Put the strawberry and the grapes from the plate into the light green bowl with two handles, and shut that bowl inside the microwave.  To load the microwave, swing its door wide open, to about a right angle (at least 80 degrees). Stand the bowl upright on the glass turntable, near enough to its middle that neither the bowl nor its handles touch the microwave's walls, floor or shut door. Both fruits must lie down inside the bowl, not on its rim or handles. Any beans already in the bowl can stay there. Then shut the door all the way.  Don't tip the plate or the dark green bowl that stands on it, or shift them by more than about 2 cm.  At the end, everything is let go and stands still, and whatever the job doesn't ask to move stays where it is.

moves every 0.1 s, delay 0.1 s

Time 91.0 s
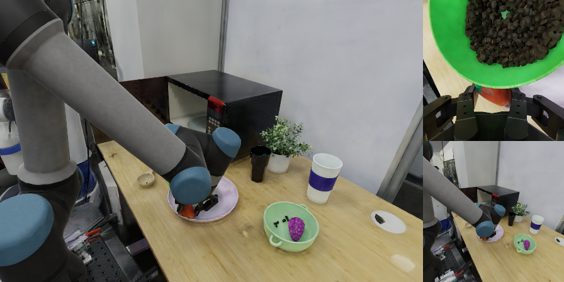C529 R482639386462592509593537507040

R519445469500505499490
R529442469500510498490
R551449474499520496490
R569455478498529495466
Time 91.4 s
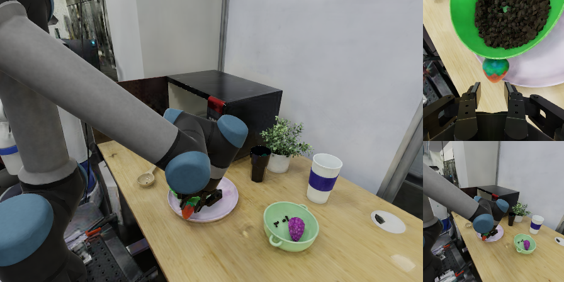C529 R486627380463592510593537504031

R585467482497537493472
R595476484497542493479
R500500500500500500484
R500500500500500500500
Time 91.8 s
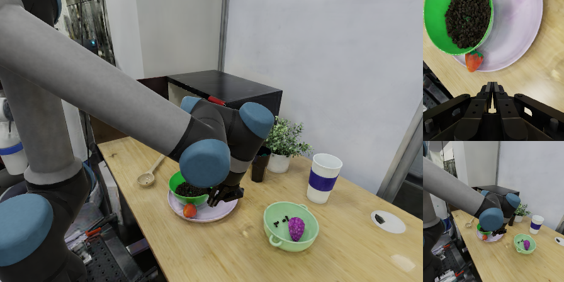C529 R504618375471594516592532478002

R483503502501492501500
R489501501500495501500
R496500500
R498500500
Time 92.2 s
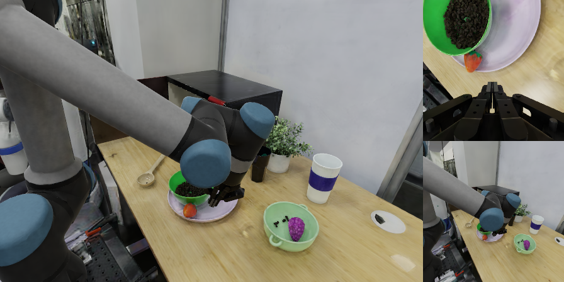C529 R502619375470594515593532481001

hold
hold
hold
R486503504506503493540
R473505508511505487540
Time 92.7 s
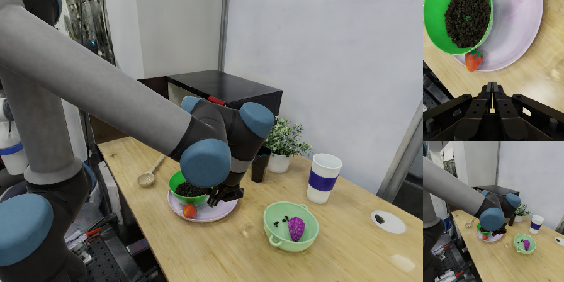C529 R501619375470594515593532482001

R455509514519507478540
R442511518524509471540
R446511517523508473540
R454509515520506476533
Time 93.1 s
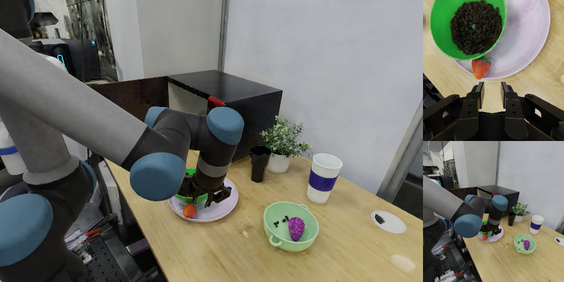C529 R492621378486595528596521480032

R469507510513504484519
R482504506508502490517
R491502503504501494512
R496501502502501497500
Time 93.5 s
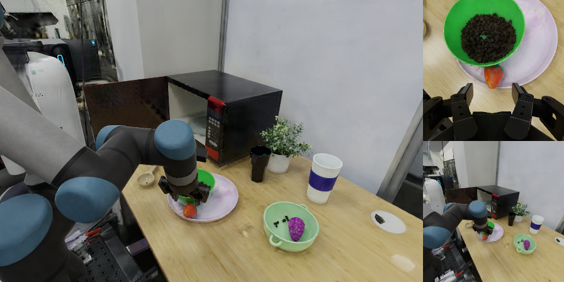C529 R483622381502591540597508478056

hold
hold
hold
hold
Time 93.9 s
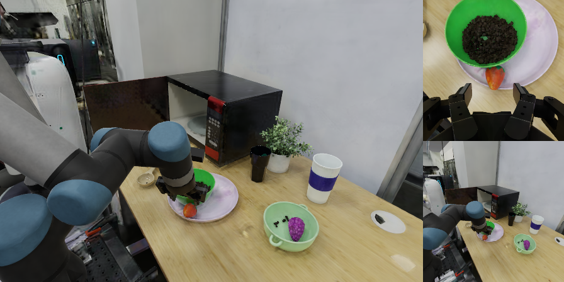C529 R482623382504591541597506478058

hold
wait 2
R502510504500501500500
R503521509500503500500
R504532514500504500500
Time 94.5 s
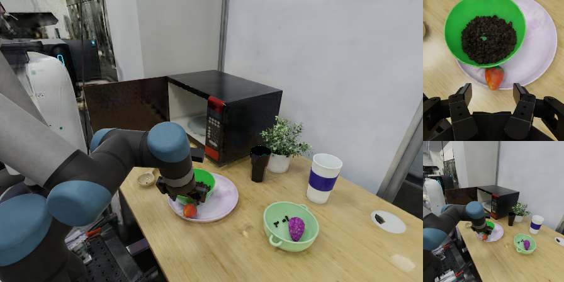C529 R483623382504591542597506477058

R504539518500505500500
R503540518500504500500
R502538517499503500500
R501536516
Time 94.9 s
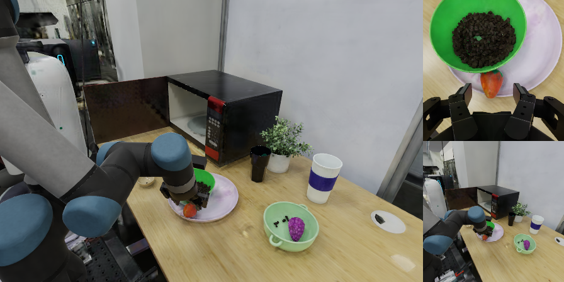C529 R484631385506591541596506473058

R501534515
R500528513
R500522510
R499515507
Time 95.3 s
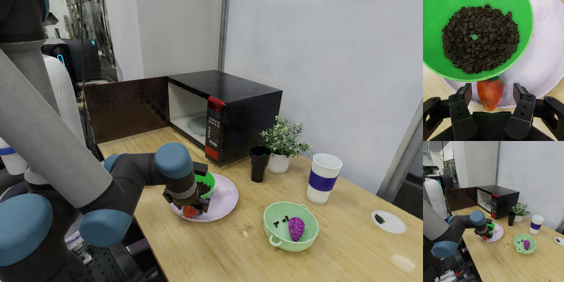C529 R485639389507591541596505472058

R499509504
R498505502
R498503501
R498502501
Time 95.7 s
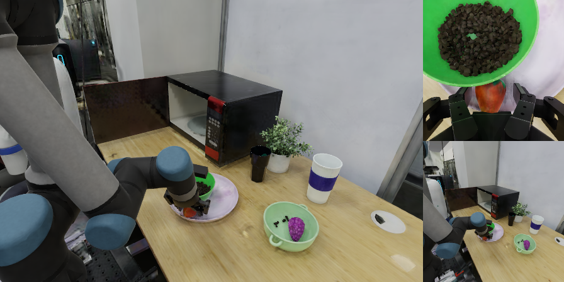C529 R485642390507591541596505472058

R499502501
hold
hold
hold
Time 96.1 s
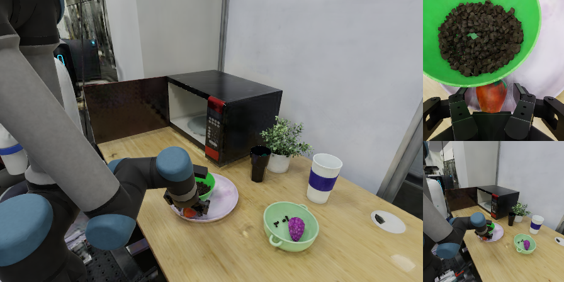C529 R485642390506591541596506472058

hold
hold
hold
R501499500501500500460
R501499500501500500460
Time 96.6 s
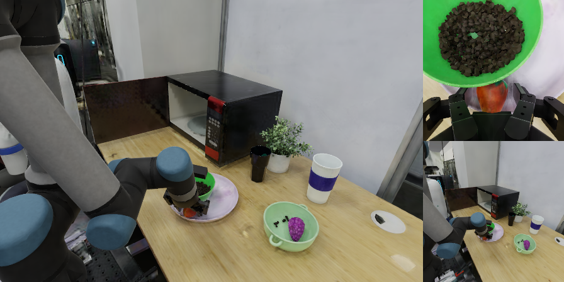C529 R485642390506591541596506472058

R500499500501500500460
hold
R500499499500500500460
R500500499500500500461
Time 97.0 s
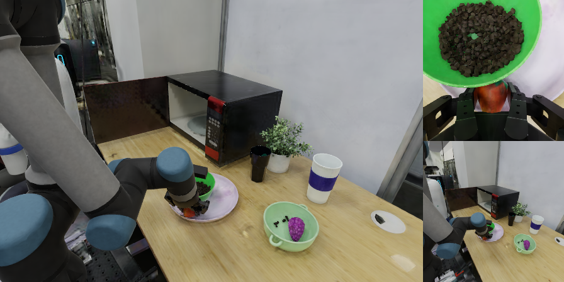C529 R485642390506591541596506473039

R500500499500500500462
R500500500500501500462
hold
hold
R499487493
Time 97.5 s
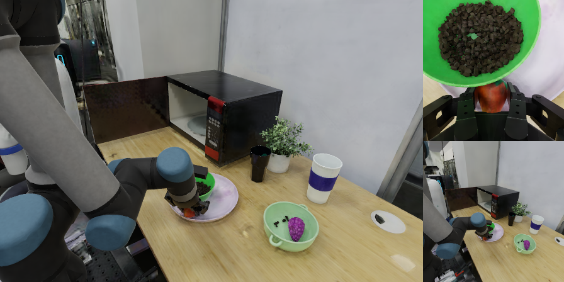C529 R485642390506591541596506472038

R498474485
R498458475
R498445468
R517439468499508499490
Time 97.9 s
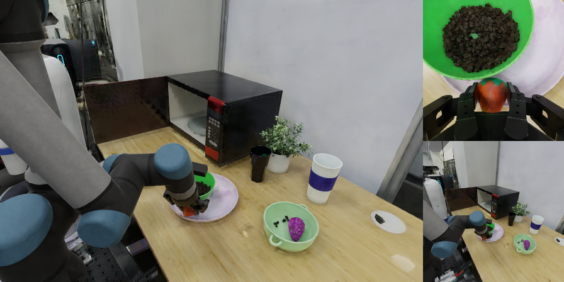C529 R484637387507591541596506472038

R535437470499515499490
R561447474498526499490
R582457477497535499490
R598470479496541499490
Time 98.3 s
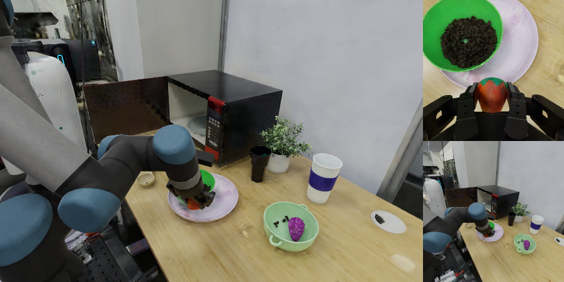C529 R492623380512591539592505461038

R608480480496545499490
R613489481496547500490
R615495482496548500490
R610499483497546500490
